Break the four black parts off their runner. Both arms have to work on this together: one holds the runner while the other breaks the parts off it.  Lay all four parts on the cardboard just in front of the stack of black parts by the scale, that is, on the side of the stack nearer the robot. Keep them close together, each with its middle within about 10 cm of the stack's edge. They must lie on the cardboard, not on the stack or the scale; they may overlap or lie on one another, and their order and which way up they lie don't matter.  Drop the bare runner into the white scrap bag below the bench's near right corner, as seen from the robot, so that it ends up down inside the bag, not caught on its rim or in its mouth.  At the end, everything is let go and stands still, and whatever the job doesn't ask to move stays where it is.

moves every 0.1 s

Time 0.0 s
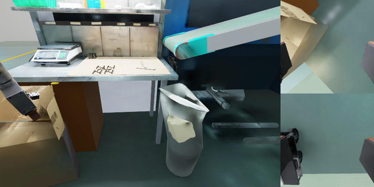C529 R626582315498600498600502501072e684555297 L393583360500596528575519437072e345571325 E500528

R495499505 L506498500500500500494
R489499510 L513497499500501500494
R480498519 L521494499e506481504
R473497525 L527492500e509477506
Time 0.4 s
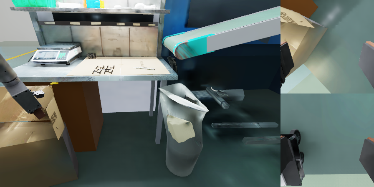C529 R621581320498600498600502500072e679555304 L399581360500596529576519438067e347567326 E500528

R465496532e471491535 L522493499
R461495536e468487534 L517494499
R465494533 L510497499
R468495529 L505500499
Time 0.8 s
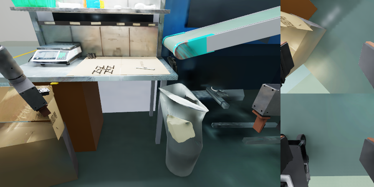C529 R606578334498600498600502500072e667551317 L403579361500596529576519438067e350563328 E500528

R476497521 L502501499e497495499
R484499513e491487505 L502501499e496494498
R492500506e499488498
R498499501
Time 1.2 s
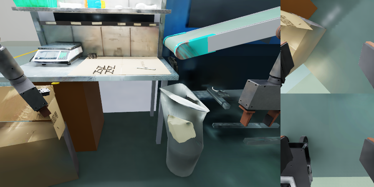C529 R601578339498600498600502500072e662548320 L404579360500596529576519438067e349562328 E500528

hold
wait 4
R499493500e500493500 L500493500e500492500
R500486500e500486500 L500485500e500485500
R500482501e500483501 L500482501e500483500
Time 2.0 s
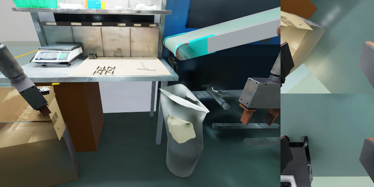C528 R600577338498600498600502500072e660548319 L403579360500596529575519437067e348561328 E500528

R500481500e500481501 L500482500e500482500
R500482500e500482500 L500482500e500482500
R500483500e501482501 L500483500e499482500
R500482500e501481501 L500482500e500481500
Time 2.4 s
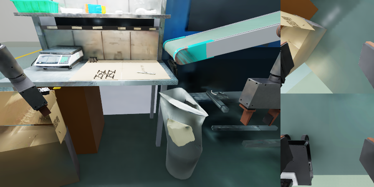C528 R603576340498600498600502503072e664546323 L405577358499596529577519439067e352560324 E500528

R500482500e500482501 L500482500e500482500
R499482500e500482501 L500482500e499481499
R499482500e501481501 L499481500e499480500
R500483500e501482500 L500482500e500481500
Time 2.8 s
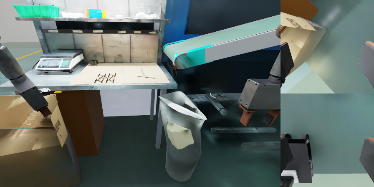C528 R600575338498600498600502501072e661546320 L404577359500596529576519437067e350560326 E500528

R500482500e500482500 L500482500e500481500
R500482500e500483501 L500483500e500482500
R500482500e501482501 L500482500e500481500
R500482500e501482500 L500482500e501481500
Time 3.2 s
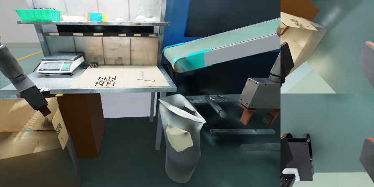C528 R603581341498600498600502501072e664552322 L406583361500596529576519438067e352565329 E500528

R500483500e501482500 L500482500e500481500
R500482500e501481501 L500481500e500481500
R500482500e500482501 L500482500e500481500
R500482500e500482501 L500483500e498480499
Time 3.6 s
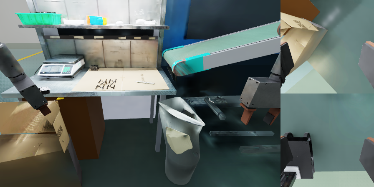C529 R602577337498600498600502501072e662547318 L405578358500596529575519437067e351561326 E500528

R500481500e501481501 L500482500e499480500
R500482500e500482501 L500482500e500482500
R500482500e500482500 L500482500e500482500
R499483501e500482501 L500483500e500482500
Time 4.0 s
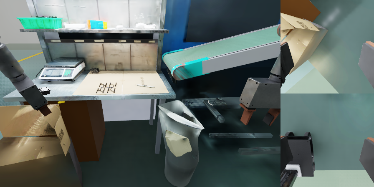C528 R606571344498600498600502502072e667542326 L409573362500596529576519438067e355556329 E500528

R500482500e500481501 L500482500e500481500
R500482500e500482500 L500482500e500482500
R500483500e501482501 L500482500e500482500
R500482500e501481501 L500481500e500481500
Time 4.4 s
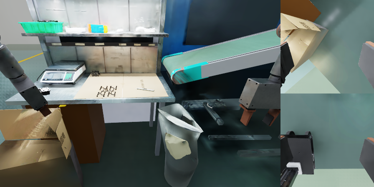C529 R599574342498600498600502502072e660545324 L402576361499596529576519438067e348558328 E500528

R500482500e500482501 L500482500e500481500
R500482500e501482501 L500483500e498480499
R500481500e501481501 L499482500e499480500
R500482500e500482501 L500482500e500482500
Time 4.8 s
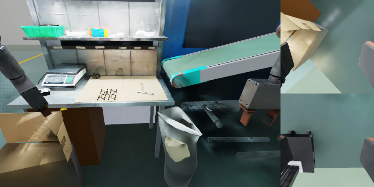C528 R600575339498600498600502501072e661545320 L404576360500596529575519437067e349559328 E500528

R500482500e500482500 L500482500e500481500
R500483500e501482500 L500483500e500482500
R499482500e500481501 L500482500e500481500
R500482500e500482501 L500482500e501481500
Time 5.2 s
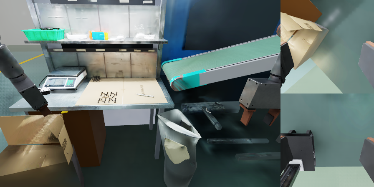C528 R604573339498600498600502501072e665543321 L408575359500596529576519438067e353557327 E500528

R500482500e501482501 L501482500e500481500
R500481500e501481501 L500481500e500481500
R500482500e500482501 L500482500e500482500
R500483500e501483501 L500483500e498481499
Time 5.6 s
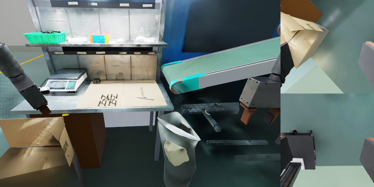C528 R601575340498600498600502501072e662546322 L404577360500596529576519438067e350560327 E500528

R499481500e501481501 L500482500e499480500
R500482500e500481501 L500482500e500481500
R500482500e500482500 L500482500e500482500
R500483500e501482501 L500483500e500482500
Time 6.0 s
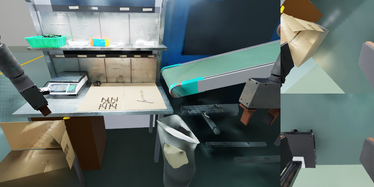C528 R596573340498600498600502501072e657544322 L400575361500596529576519437067e346558328 E500528

R500482500e501481501 L500482500e500481500
R500482500e500482500 L500482500e500481500
R500483500e501482501 L500482500e499481500
R500482500e501481501 L500481500e500481500
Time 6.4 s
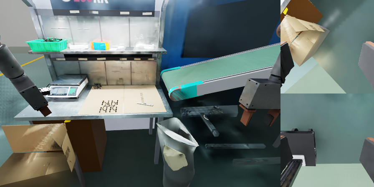C528 R600575338498600498600502500072e660546319 L403577360500596529575519437067e349559328 E500528

R500482500e500482501 L500482500e500482500
R500482501e500483501 L500483500e498481499
R500481500e501481501 L499482500e499480500
R500482500e501482501 L500482500e500481500
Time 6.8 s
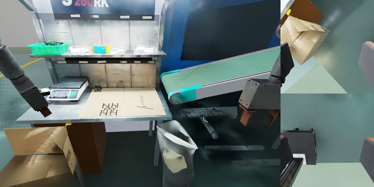C528 R604575342498600498600502501072e664546323 L407577362500596529575519437067e353560330 E500528

R500482500e500482500 L500482500e500481500
R500483500e501482500 L500483500e500482500
R499482500e501481501 L500482500e500481500
R500482500e500482501 L500482500e500481500
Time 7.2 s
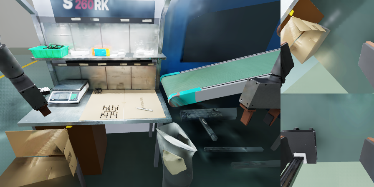C528 R596576338498600498600502500072e656547319 L399578359500596529575519437067e344561327 E500528

R500482500e501483501 L500482500e499481500
R500481500e501481501 L500481500e500480500
R500488500e500488500 L500488500e500488500
R500496500e500495500 L500495500e500495500
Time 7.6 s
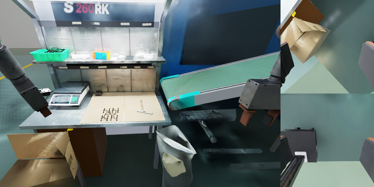C527 R601575342498600498600502502072e662546325 L405577361499596529576519438067e350560328 E500528

Re500499500 Le500499500
Re500499500 Le500499500
Re500499500 Le500500500
Re500500500 Le500500500
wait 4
B505501500
B510501501
B515502502
B518503503
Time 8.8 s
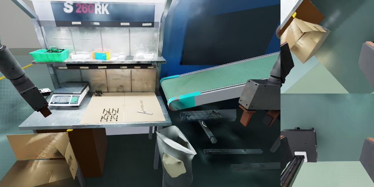C528 R600578345498600498600502502072e661549327 L404580365500596529576519438067e349562332 E500528

B519503504
B519503504
B519503503
B520503504
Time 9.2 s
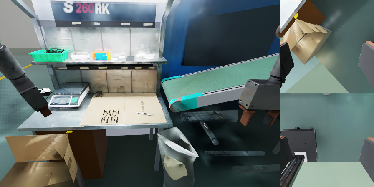C528 R597577336498600498600502501072e658548317 L401579357500596529575519437067e346561324 E500528

B520503504
B520503504
B520504504
B520504504
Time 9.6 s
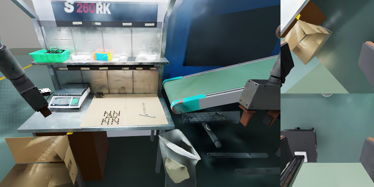C527 R599573343498600498600502502072e660543326 L403574363500596529576519438067e348557331 E500528

B520504504
B520503504
B520503504
B519503504
